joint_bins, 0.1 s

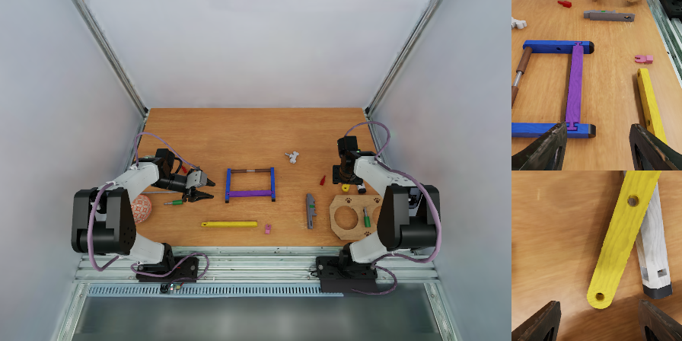R joints 1 90 54 -39 18 7, 316 -352 71, 25 -30 -92, -18 -95 26, 54. L joints 1 88 49 -52 60 91, 239 161 132, 0 -87 -50, -100 0 0, 46. Camera -107 4 858, 51 0 -86, 0 -100 0

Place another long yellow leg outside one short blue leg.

130 133 132 125 133 142 148 128 128 128 128 128 128 127
